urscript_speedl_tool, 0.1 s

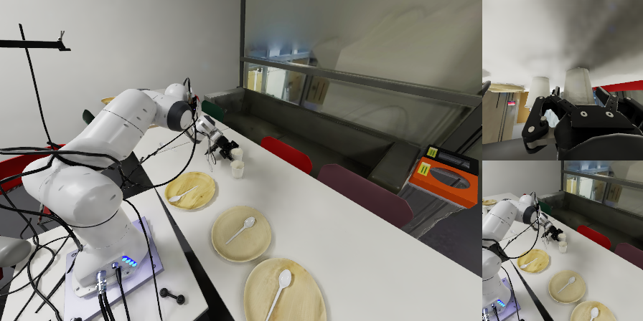R -7 638 843, 72 55 -42, 50 0 86, 88. Camera 681, 1 62 79, 100 -2 0

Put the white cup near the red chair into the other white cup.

speedl(in_tool([0.000, 0.000, 0.000, 0.00, 0.00, 0.00]), a=5)
rq_move(0)
